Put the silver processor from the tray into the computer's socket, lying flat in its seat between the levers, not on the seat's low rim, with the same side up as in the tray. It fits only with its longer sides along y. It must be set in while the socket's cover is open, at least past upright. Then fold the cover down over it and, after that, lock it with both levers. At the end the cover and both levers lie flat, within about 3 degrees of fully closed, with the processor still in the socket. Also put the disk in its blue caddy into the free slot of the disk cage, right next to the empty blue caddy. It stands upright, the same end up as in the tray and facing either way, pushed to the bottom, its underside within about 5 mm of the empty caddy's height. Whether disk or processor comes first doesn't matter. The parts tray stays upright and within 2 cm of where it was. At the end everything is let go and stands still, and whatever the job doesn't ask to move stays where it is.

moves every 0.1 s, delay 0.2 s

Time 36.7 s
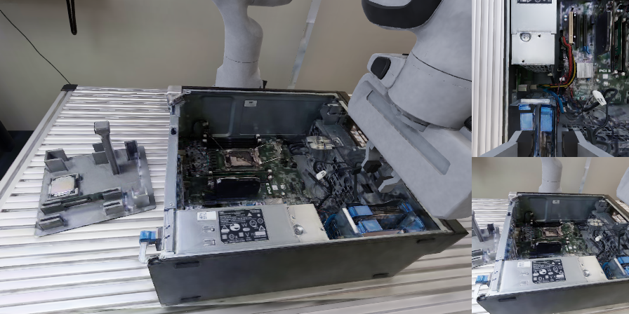C544 R551563309499600500485500599021e522456410

R456496514500497500500
R464494512
R461492512499498499506
R460492512499498499506
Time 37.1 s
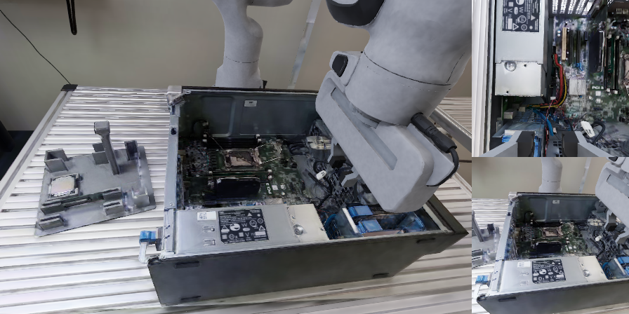C544 R540564312499600501482499598021e519455413

R456493514
R465494512
R463494512499498500500
R462494513
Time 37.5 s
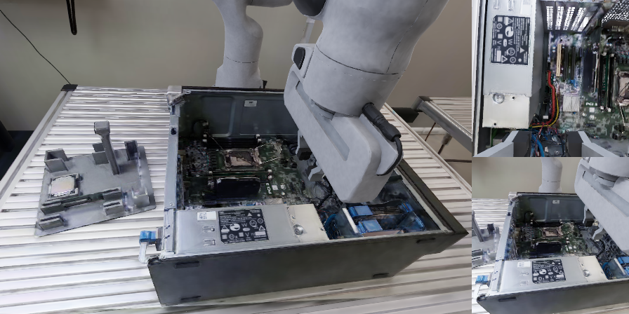C544 R529564314500600501481499598026e516454415

R457494513499497500500
R465494512
R463494512499498500505
R462494512499498500505
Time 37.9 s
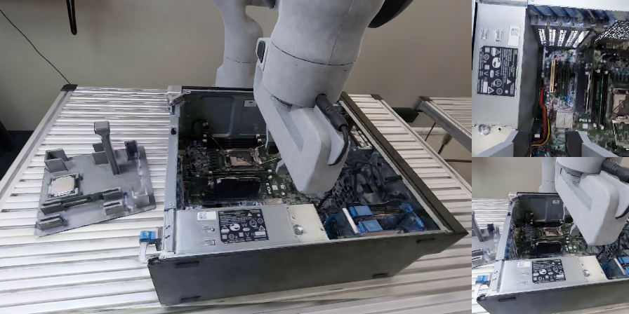C544 R517564316499600501479499598026e514453418

R457494513
R466494511
R464494512499498500500
R463494512499497500500
